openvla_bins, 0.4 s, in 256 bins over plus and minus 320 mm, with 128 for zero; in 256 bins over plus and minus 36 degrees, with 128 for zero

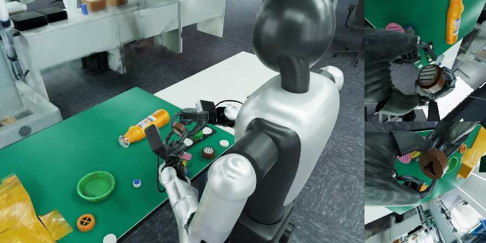R 2 24 1069, -58 76 -30, -82 -54 21, 57, tips 45 110 112, 39 159 138, 23 110 67, 1 114 69, -21 114 67. L -20 40 1061, 55 -77 33, 30 -19 -94, 86, tips 62 -73 138, 77 -161 140, 47 -101 73, 25 -111 71, 5 -114 70. Camera 886, 0 -81 -58

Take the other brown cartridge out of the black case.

128 128 128 128 128 128 130 128 128 128 128 128 128 128 128 128 128 128 128 128 128 128 129 127 128 128 127 128 142 132 116 122 126 133 128 128 128 128 128 128 128 128 128 128
